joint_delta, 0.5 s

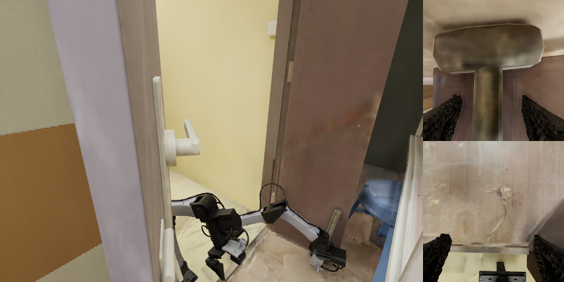R joints 15 77 99 -85 7 12, 268 -156 424, 45 1 -89, 1 -100 0, 94. L joints 11 144 118 -58 -56 104, 461 446 171, -10 83 -55, -99 -5 10, 70. Camera 581 -607 1107, -63 70 -34, 74 67 0

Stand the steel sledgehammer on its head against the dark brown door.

L434435481384571242501
